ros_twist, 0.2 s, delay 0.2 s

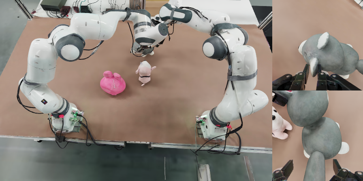R 585 -105 148, -30 30 -90, 91 37 -17, 83. L 476 1 202, 36 28 -89, 70 -72 5, 17. Camera -265 7 1064, 41 2 -91, 6 -100 1

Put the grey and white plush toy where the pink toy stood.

right_twist: {linear: {x: -0.001, y: -0.022, z: 0.082}, angular: {x: -0.06, y: -0.08, z: 0.02}}
right_gripper: {position: 0.054}
left_twist: {linear: {x: 0.004, y: 0.090, z: 0.011}, angular: {x: -0.02, y: 0.01, z: 0.34}}
left_gripper: {position: 0.000}
